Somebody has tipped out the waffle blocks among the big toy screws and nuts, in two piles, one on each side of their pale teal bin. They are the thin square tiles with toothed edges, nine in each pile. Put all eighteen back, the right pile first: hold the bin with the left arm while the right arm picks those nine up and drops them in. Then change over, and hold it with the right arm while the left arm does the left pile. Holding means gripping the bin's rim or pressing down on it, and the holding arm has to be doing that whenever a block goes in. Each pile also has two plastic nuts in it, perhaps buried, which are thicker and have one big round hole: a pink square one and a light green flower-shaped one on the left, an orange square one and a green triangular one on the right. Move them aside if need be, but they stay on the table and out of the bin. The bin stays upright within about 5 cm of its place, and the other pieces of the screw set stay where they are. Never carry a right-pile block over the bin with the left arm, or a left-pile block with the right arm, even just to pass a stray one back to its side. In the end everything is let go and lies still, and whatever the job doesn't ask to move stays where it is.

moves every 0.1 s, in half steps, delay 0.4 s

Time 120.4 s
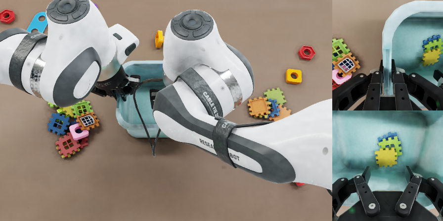C568 R506697328497600498600503508071e578590239 L471695336512599500599488501014e406585240

R605472511496498506507
R611498507494498504500
R611506505496498506500
R603506506496498506500
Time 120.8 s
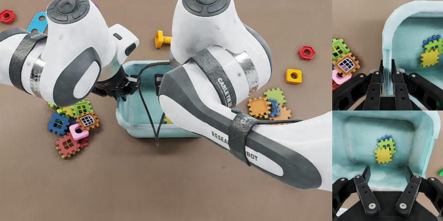C568 R510681330495600502600505508074e581586234 L471695336512599500599488501014e406585240

R603502506499498508500
R603500506501498508500
R599498506501498508500
R601498506501498508500
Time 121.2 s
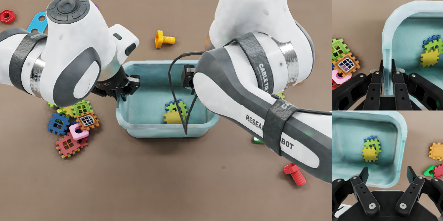C568 R525678332491600500599509509078e585584229 L471695336512599500599488501014e406585240

R601498506501498508500
R599498506501498508500
R599498506501498508500
R597498506501496510500
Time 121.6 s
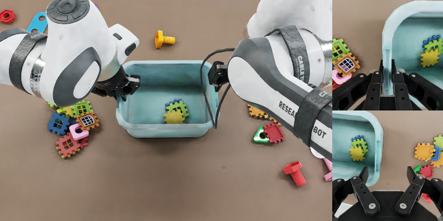C568 R539678334487599499599513510078e588582225 L471695336512599500599488501014e406585240

R591498506501496508500
R568500502500498506500
R556500500498498506500
R548500497
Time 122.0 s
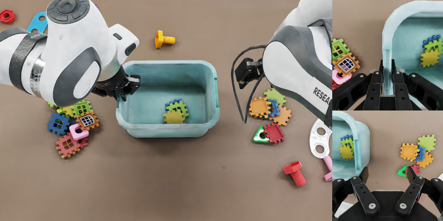C568 R553677335483598500598517511078e591581222 L471695336512599500599488501014e406585240

R546500497
R544498497498498504500
R538498496
R534498494
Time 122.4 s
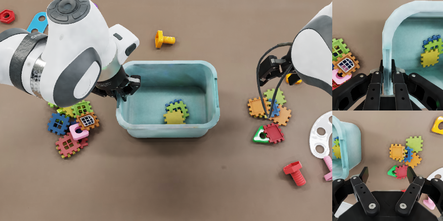C568 R563677337479598501597521512078e593581221 L471695336512599500599488501014e406585240

R530498492
R528498492496498504500
R527498490496498504500
R527498490
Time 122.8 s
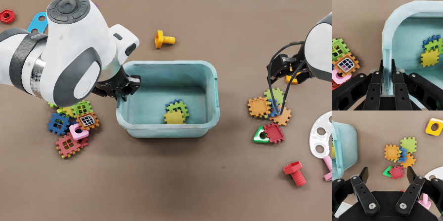C568 R569677338478597501597522513078e594581221 L471695336512599500599488501014e406585240

R523500489
R515498489
R511498487
R509498487
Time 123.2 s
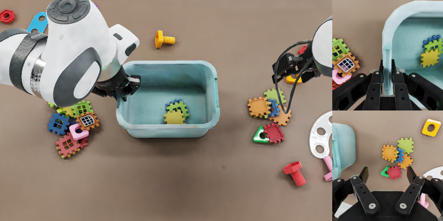C568 R571677338476597502596523513078e594581221 L471695336512599500599488501014e406585240

R509498487
R509500487
R507498492
R506498496
hold
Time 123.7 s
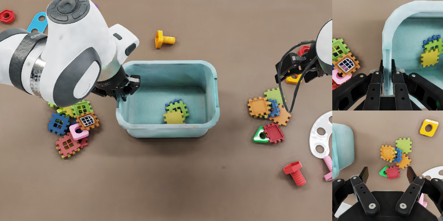C568 R573677338476597502596523513078e594581221 L471695336512599500599488501014e406585240

hold
hold
hold
R486524505501500486500
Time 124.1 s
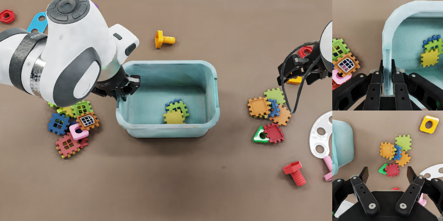C568 R574677337476597500596524513078e595581221 L471695336512599500599488501014e406585240

R472550506502500472500
R458574509501500460500
R447592515503502452500
R443600522505502452500
R448604527507502451500
R460606531507502453500
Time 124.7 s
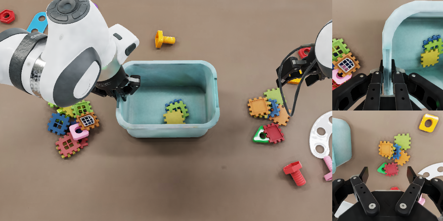C568 R573679336481598499597519514078e594581221 L471695336512599500599488501014e406585240

R468602532507502455500
R476578532508502467500
R482568535507500482500
R490558539507500492500
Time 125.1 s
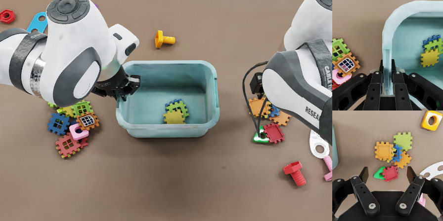C568 R566691335506600499599495514078e591583226 L471695336512599500599488501014e406585240

R496552538508500494500
R498548536508502496500
R496540532508502496500
R496536530508500498500
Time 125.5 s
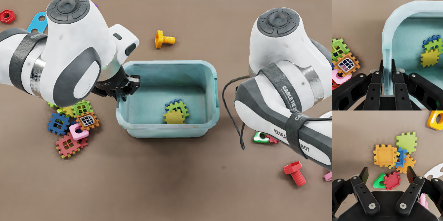C568 R564703334520598499597480514078e588585234 L471695336512599500599488501014e406585240

R498534530508500498500
R498534528508500496500
R500534526508500496500
R500536526508500496500
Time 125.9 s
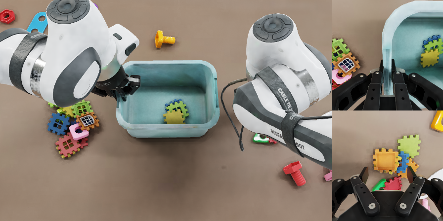C568 R564707335521598499597479514078e588587237 L471695336512599500599488501014e406585240

R498536524508500498500
R498534524508500498500
R497530522508500498500
R497524520508500498500
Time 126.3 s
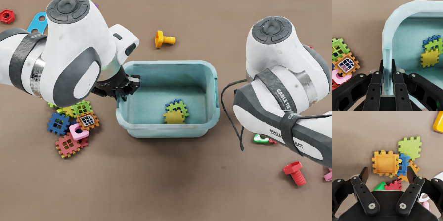C568 R565710336521598499597479514078e588587238 L471695336512599500599488501014e406585240

R495520520508500498500
R495518520508500496500
R495518520508500496500
R495518514506500498500
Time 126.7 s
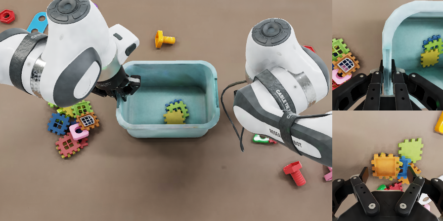C568 R565712337521598499597479514078e588588240 L471695336512599500599488501014e406585240

R493514510
R492508504
R494500502
R496494502
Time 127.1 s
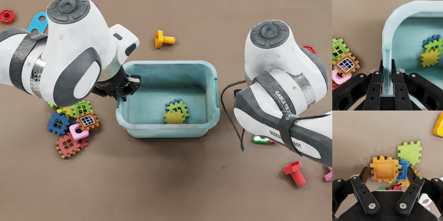C568 R565713338522597502597478514078e587588241 L471695336512599500599488501014e406585240

R496492502
R498494502
R500494502
R500494500
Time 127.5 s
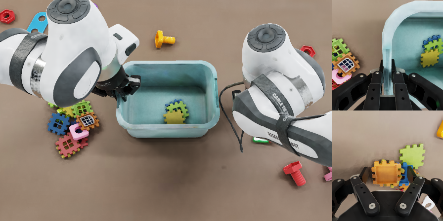C568 R565715339522597502596477513078e587589242 L471695336512599500599488501014e406585240

R502496500
R502496498
R502498498
R502498496
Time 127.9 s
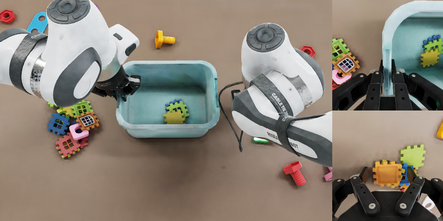C568 R564715339522597503596477514078e587589242 L471695336512599500599488501014e406585240

R502498496
R502498496
R502498496
R502498496
R502498498
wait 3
R500498500500500500480
R500500500500500500480
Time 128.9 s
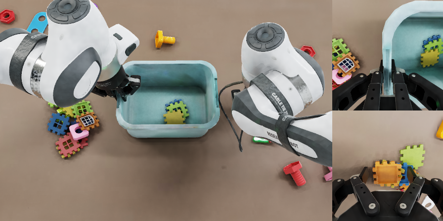C568 R564715339523597503596477513078e587589242 L471695336512599500599488501014e406585240

R500500500500500500460
R502500500500500500475
R502500500500500500479
R500506496500500500486
R500496496500500500486
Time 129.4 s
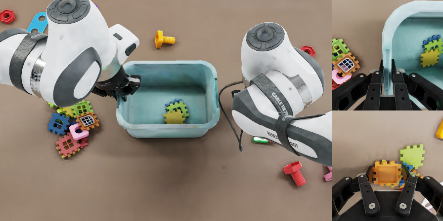C568 R564714339523597503596477513059e587589242 L471695336512599500599488501014e406585240

R500486496500500500486
R504456496500500504490
R508424498501500508490
R514400495499500520490
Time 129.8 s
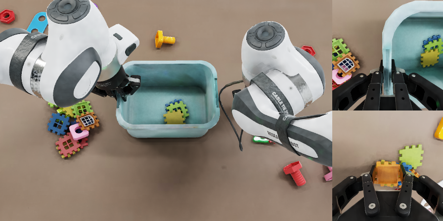C568 R564714339523597503596477513050e587589241 L471695336512599500599488501014e406585240

R517388491496500532490
R525386490497498540490
R529392488497496544490
R529398488497496546490
R529402486499496546490
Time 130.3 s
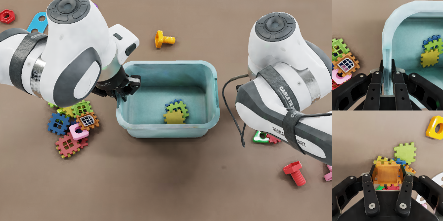C568 R565705339519598503597481512050e588587237 L471695336512599500599488501014e406585240

R527402488499498546490
R527400490499498546490
R516426497500498534490
R506454502501496522490
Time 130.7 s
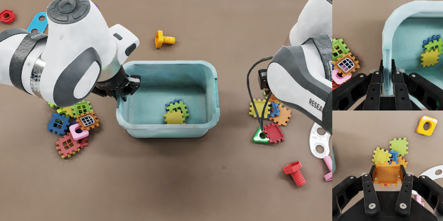C568 R570689338498600500599502512050e592583227 L471695336512599500599488501014e406585240

R494482506503496512490
R488496505503496510490
R488498505501496508490
R488498505501496508490
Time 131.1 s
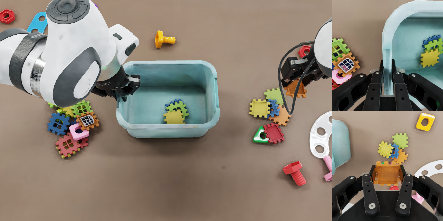C568 R575676336480598499597520512050e594581221 L471695336512599500599488501014e406585240

R492498506500498506490
R496498506
R500500506
R502500506
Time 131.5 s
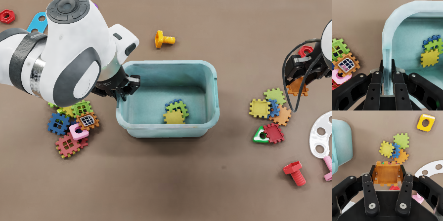C568 R574675336478598499597522513050e594581220 L471695336512599500599488501014e406585240

R500500506
R500500504
R498502504
R498502504
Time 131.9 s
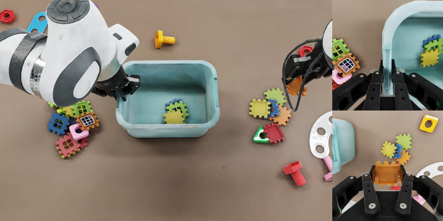C568 R574674336476597499596524513050e595581220 L471695336512599500599488501014e406585240

hold
hold
hold
hold
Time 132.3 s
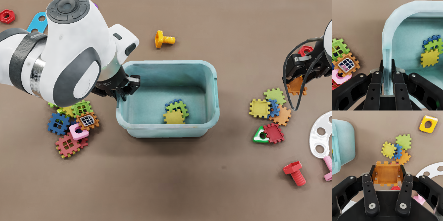C568 R574674337476597500596524513050e595581220 L471695336512599500599488501014e406585240

hold
hold
R472502498502492498490
R444504496504484494490
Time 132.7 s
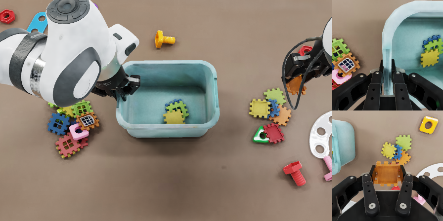C568 R574675337476597499596524513050e595581221 L471695336512599500599488501014e406585240

R418506497505478492490
R406508500507474488490
R408510504509472485490
R412512509511474483490
R415514511511474483490
R417514513509476483490
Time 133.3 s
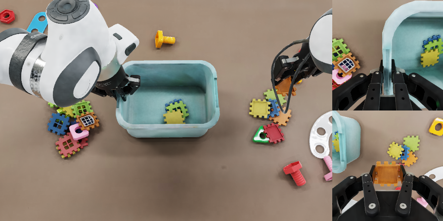C568 R565674336476597498595524520050e593581221 L471695336512599500599488501014e406585240

R415514513509476483490
R413512515509476483490
R411512516509476483490
R411512516509476483490
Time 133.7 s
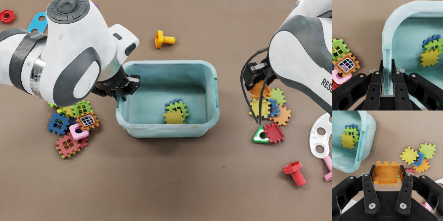C568 R550675334481598497592519535050e591582223 L471695336512599500599488501014e406585240

R409510516509476483490
R409510514507478486490
R409510514505478486490
R411510512505476486490
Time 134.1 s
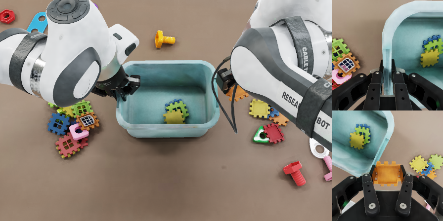C568 R536677334487599497587512548050e588583227 L471695336512599500599488501014e406585240

R415522511505478486490
R419536513505480486490
R437558512503486488490
R455576513503494492490
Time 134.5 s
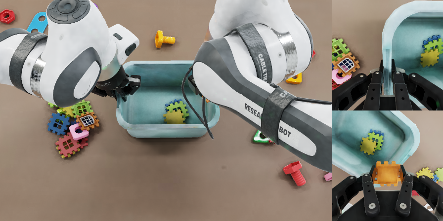C568 R522678334493600498580507560050e584586233 L471695336512599500599488501014e406585240

R475588514504498494490
R487592517506500498490
R495572514508502498490
R499552510508502498490
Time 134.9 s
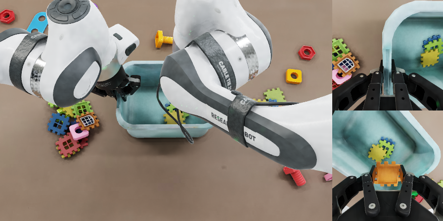C568 R510684334498600497573503568050e579589240 L471695336512599500599488501014e406585240

R500528506510502497520
R502510504510502497520
R502470502510502497520
R502438502510500497511
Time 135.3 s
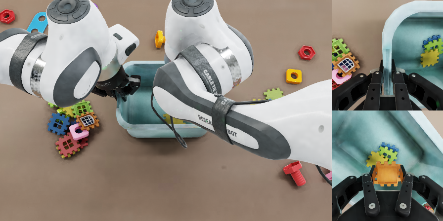C568 R508697335499600495573504568050e577593246 L471695336512599500599488501014e406585240

R506410502510498499500
R514390497508496499500
R534392492506488502508
R553402489504480506508
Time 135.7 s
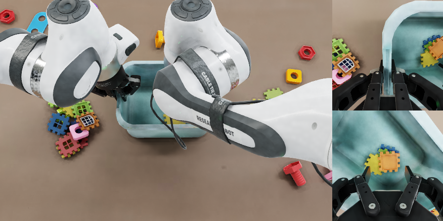C568 R508699336499600496573504568070e576594247 L471695336512599500599488501014e406585240

R575430487503476510507
R593456486503474510500
R603480482505474510500
R607492477504474508500
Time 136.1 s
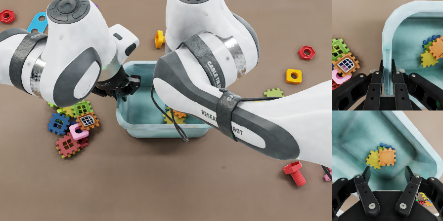C568 R509686337499600498571502570074e578591243 L471695336512599500599488501014e406585240

R605494477507474510500
R605494477509474509500
R605494479511476509500
R605494479511476509500
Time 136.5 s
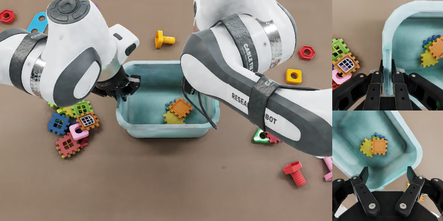C568 R521679339493600497561506579078e583588238 L471695336512599500599488501014e406585240

R605494479513476509500
R603494480513476511500
R603494482513476509500
R603494482513476509500
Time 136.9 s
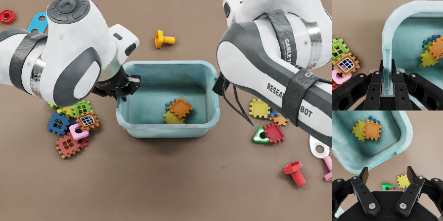C568 R536679338488599496550509586078e587585233 L471695336512599500599488501014e406585240

R573494481510484505500
R567496480510486505500
R559496480510486505500
R557496480508484505500
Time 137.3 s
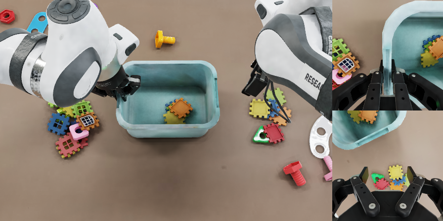C568 R550678338483598497538510592078e591583228 L471695336512599500599488501014e406585240

R545496481508490503500
R541496479508492503500
R535496478506492502500
R535496476506492502500
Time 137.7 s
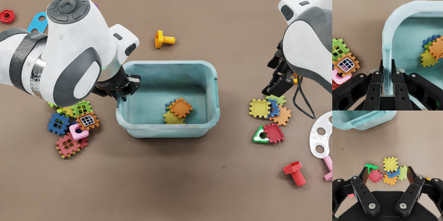C568 R560678339479598497530509595078e592582225 L471695336512599500599488501014e406585240

R533496476506494502500
R531496476506494502500
R529496476504494502500
R529496476504494502500
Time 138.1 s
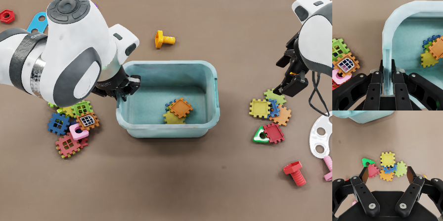C568 R566678339477597498525508597078e593582225 L471695336512599500599488501014e406585240

R526496474504494502500
R520496475
R514496473
R510496473
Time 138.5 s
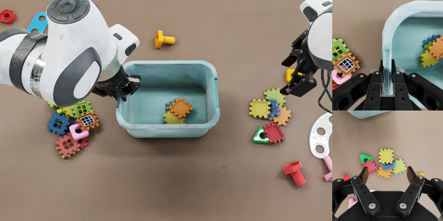C568 R569678339476597499522507597078e594582224 L471695336512599500599488501014e406585240

R508494473
R508494473
R508494473
R506496476
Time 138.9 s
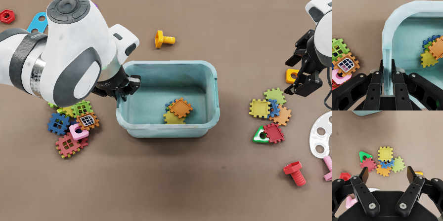C568 R571678339475597499520506598078e594582224 L471695336512599500599488501014e406585240

R505498482
R501500490
hold
R496504506
